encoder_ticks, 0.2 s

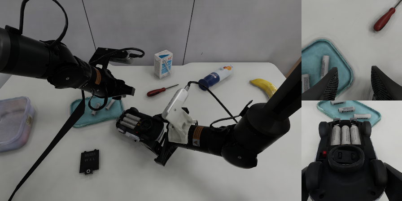R joints 38 113 -22 -17 -59 -8, 245 -26 67, 46 74 -49, 87 -49 8, 80. L joints -34 101 -54 26 12 -41, 356 79 108, 50 -27 -82, -34 -94 10, 41. Camera 3 -15 465, 66 -2 -75, -2 -100 1
2486,3338,1803,1854,1380,1960,80,1656,3196,1438,2349,2190,1586,41

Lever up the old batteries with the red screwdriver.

2486,3338,1802,1853,1381,1960,38,1699,3327,1353,2509,1972,1595,44
